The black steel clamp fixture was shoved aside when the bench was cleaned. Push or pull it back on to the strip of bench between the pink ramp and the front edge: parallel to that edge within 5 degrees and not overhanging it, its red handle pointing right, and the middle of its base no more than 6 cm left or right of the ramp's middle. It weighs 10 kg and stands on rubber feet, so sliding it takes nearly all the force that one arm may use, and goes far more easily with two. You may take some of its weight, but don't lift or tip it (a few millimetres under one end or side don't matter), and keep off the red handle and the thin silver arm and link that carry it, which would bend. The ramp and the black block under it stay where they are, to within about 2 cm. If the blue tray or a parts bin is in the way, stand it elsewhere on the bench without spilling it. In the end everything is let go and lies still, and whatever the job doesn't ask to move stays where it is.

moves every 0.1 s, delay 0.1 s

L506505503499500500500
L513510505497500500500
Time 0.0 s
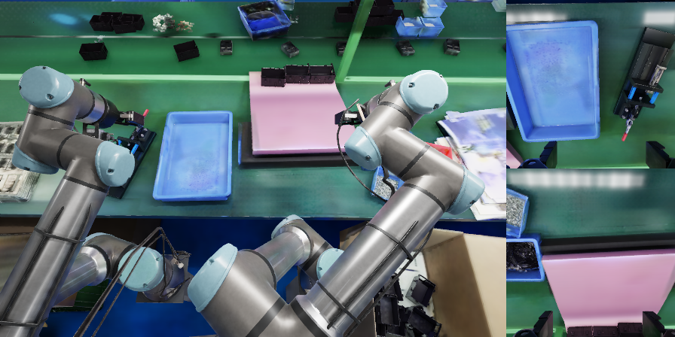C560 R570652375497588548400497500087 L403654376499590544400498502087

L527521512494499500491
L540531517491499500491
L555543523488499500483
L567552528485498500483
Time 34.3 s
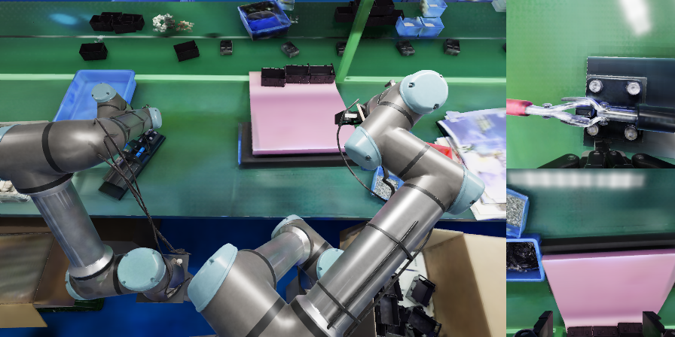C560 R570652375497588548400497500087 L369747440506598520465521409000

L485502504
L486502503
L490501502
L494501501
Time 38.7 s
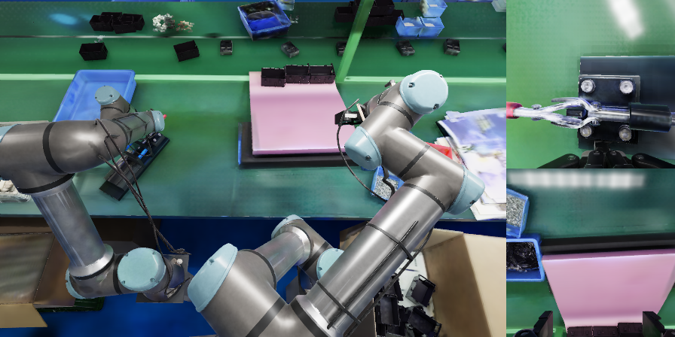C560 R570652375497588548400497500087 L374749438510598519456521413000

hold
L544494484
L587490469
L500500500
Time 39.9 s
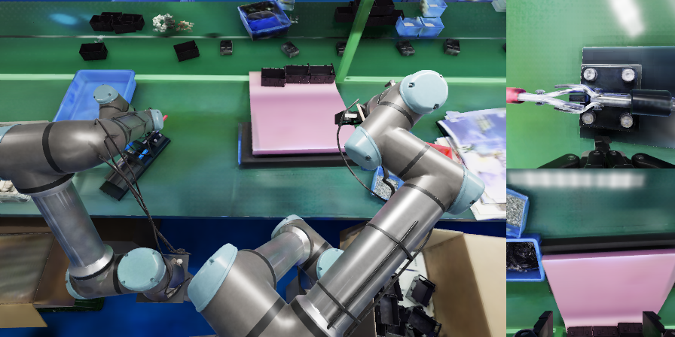C560 R570652375497588548400497500087 L373748439510598520456522413000

L497501500
L498501500
hold
L506501498500501500500
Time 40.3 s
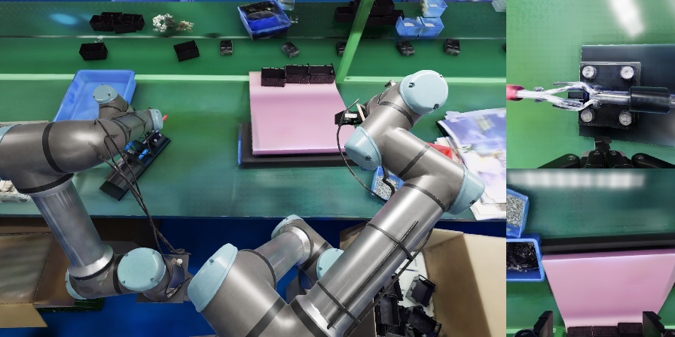C560 R570652375497588548400497500087 L372748439510598519456522413000

L513500495500502500500
L513500495
L512499496
L508498498
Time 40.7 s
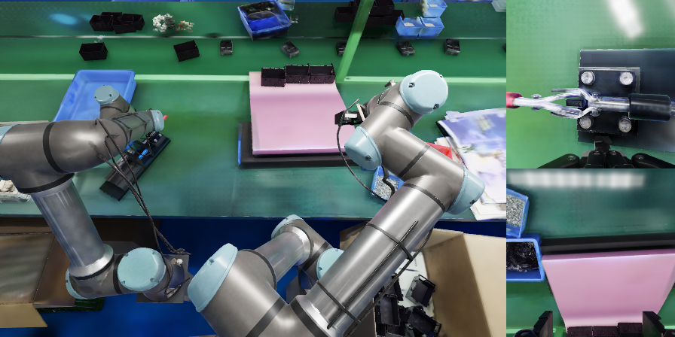C560 R570652375497588548400497500087 L374749438510598519455521413000

L505498499
L503498500
hold
hold
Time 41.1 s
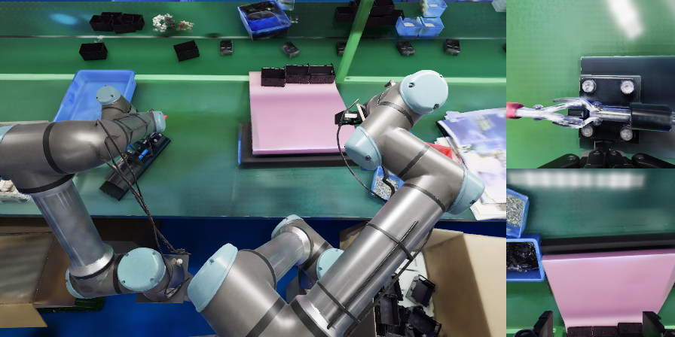C560 R570652375497588548400497500087 L375748437510598519455522414000

hold
L543495484
L585491468
L500500500500500500500
L500500500
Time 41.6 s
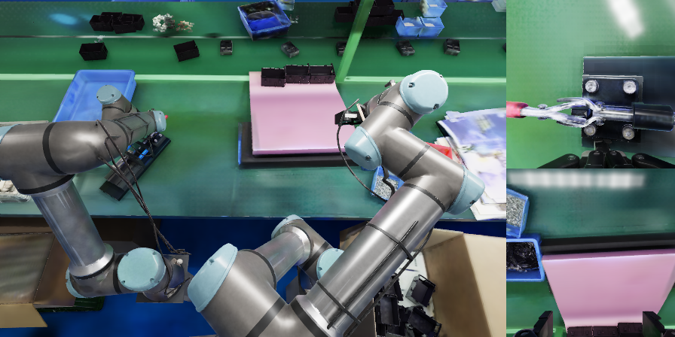C560 R570652375497588548400497500087 L377747438509598520455522414000

L485503504
L482503504
L482504504
L487504502
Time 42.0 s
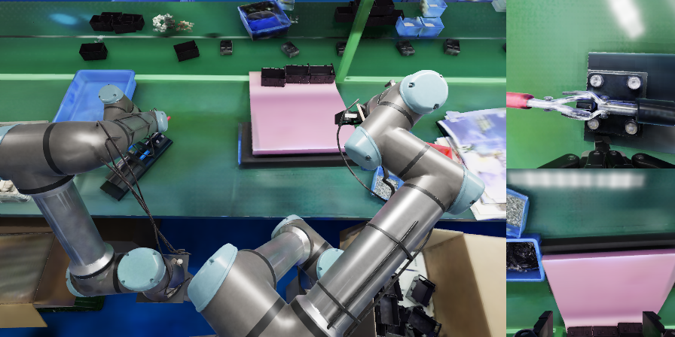C560 R570652375497588548400497500087 L377747438509598520454522414000

L492503501
L494502501
L496502501
L497502500
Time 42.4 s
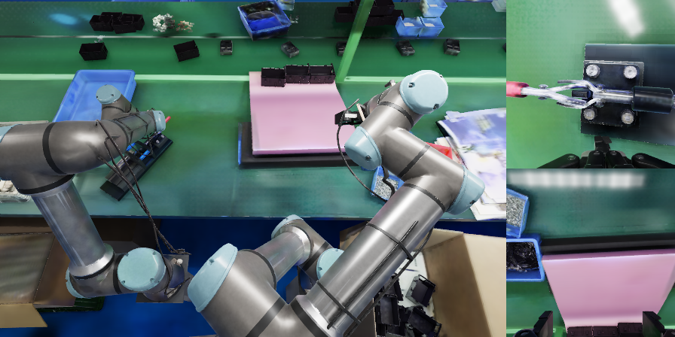C560 R570652375497588548400497500087 L375747438509598520454522414000

L498501500
hold
hold
L508501496499503499500
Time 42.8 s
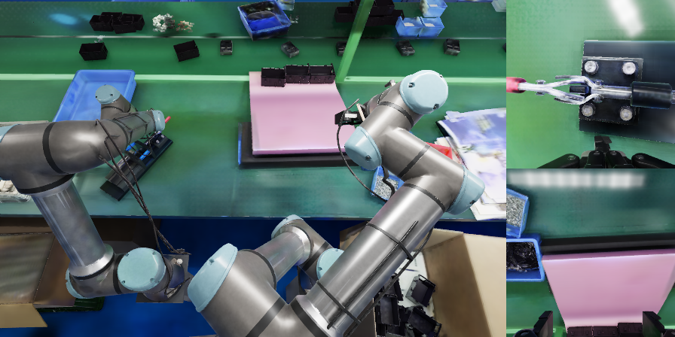C560 R570652375497588548400497500087 L374748438509598520455522414000

L517502492499505499500
L517502492499505499500
L514501493499504499500
L509499496
L505499498
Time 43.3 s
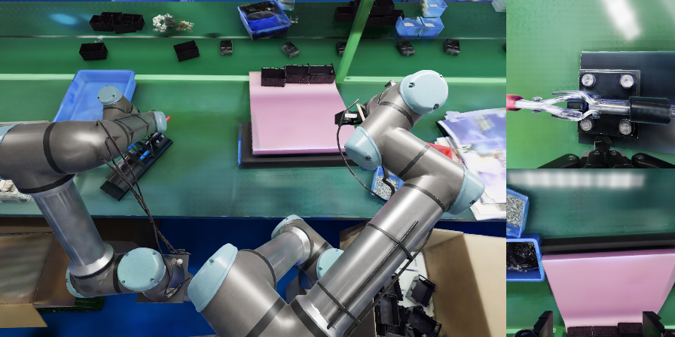C560 R570652375497588548400497500087 L377749437511598518452521415000

L504498499
L503498500
L502498500
hold
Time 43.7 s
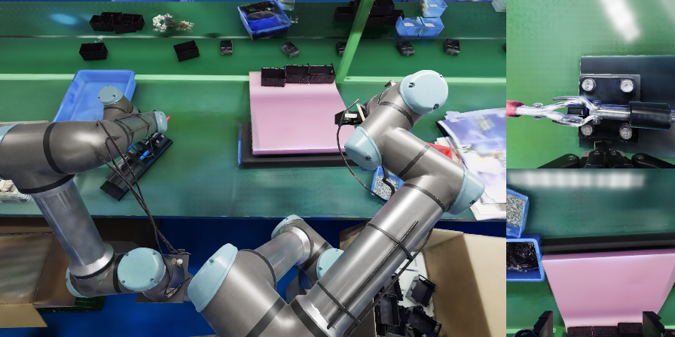C560 R570652375497588548400497500087 L378748436511598518451521415000

hold
L542495482
L584491464
L583491464
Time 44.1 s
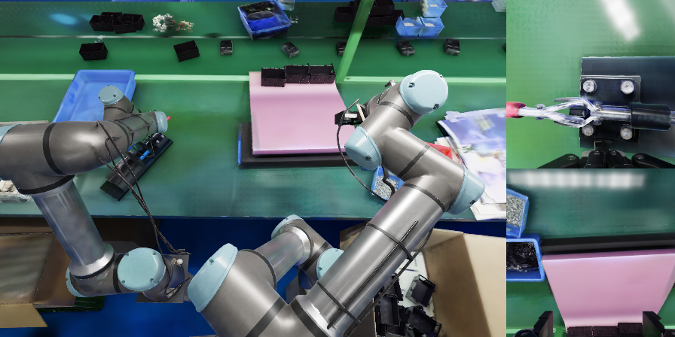C560 R570652375497588548400497500087 L379748436510598518451521415000

L500500500
L500500500
L492502504
L497500501
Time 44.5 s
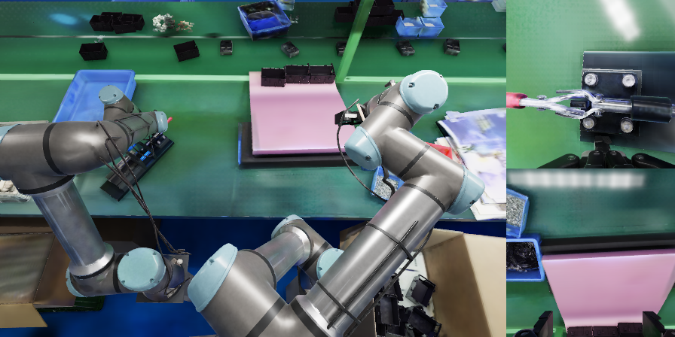C560 R570652375497588548400497500087 L379748436511598518451521416000

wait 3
L503502499501501501500
L508503497501503501500
L508503497501503501500
L507502498
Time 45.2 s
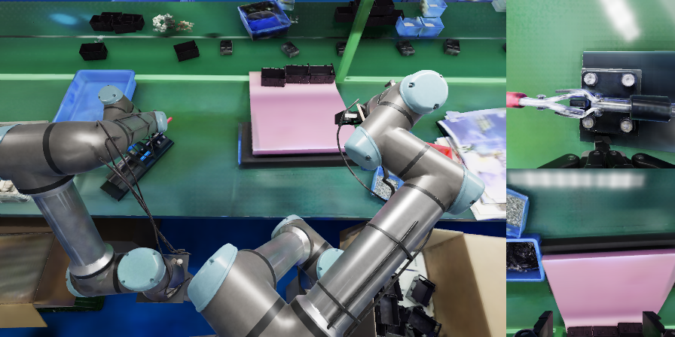C560 R570652375497588548400497500087 L379748436511598518450521416000

L504501499
L502500499
hold
hold
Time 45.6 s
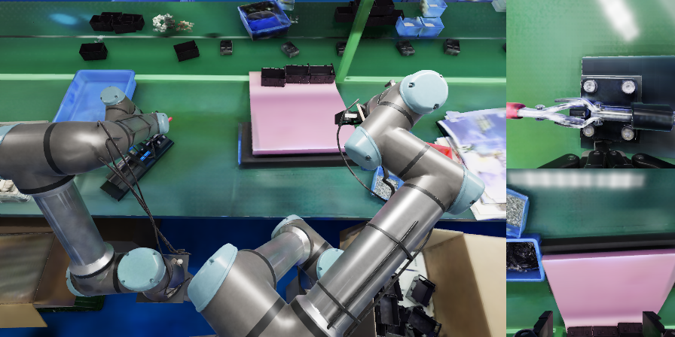C560 R570652375497588548400497500087 L380748436511598518449521417000

L542495481
L583490462
L583491462
L500500500500500500500
L500500500
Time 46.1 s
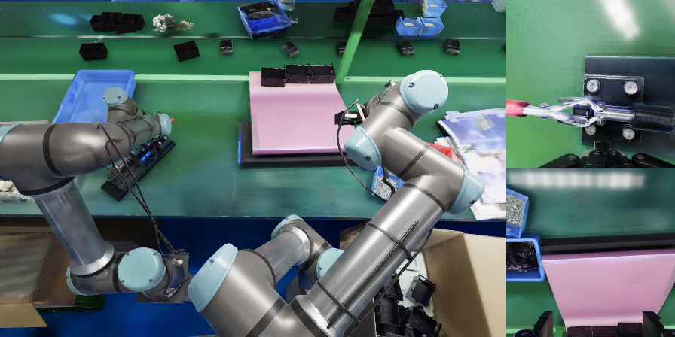C560 R570652375497588548400497500087 L382747435509598519449521417000

L482502507
L477503509
L482503507
L488502505
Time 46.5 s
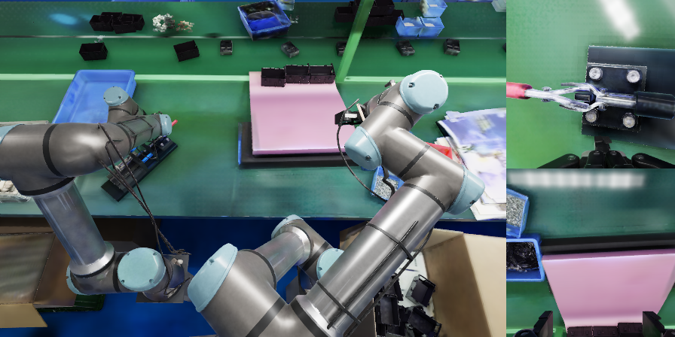C560 R570652375497588548400497500087 L383747435509598519448522417000

L493502503
L496502501
L498502501
hold
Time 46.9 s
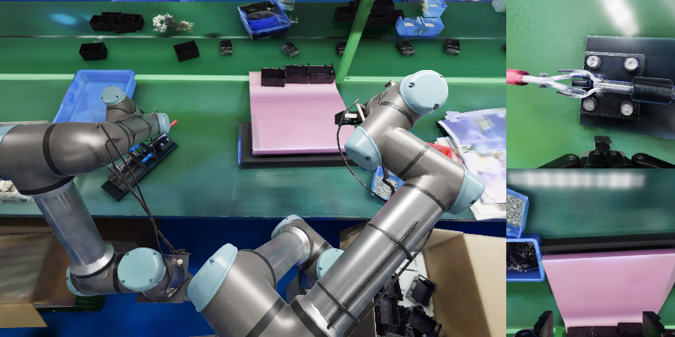C560 R570652375497588548400497500087 L381747436510598519448522417000

hold
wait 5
L511501493499504499500
L522502487499508498500
L521502487499508498500
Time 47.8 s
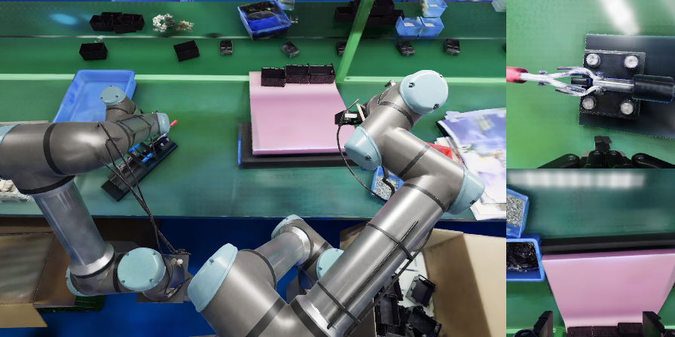C560 R570652375497588548400497500087 L381748436510598519448521417000

L518501490499507499500
L511500494500504499500
L506499497
L503499498
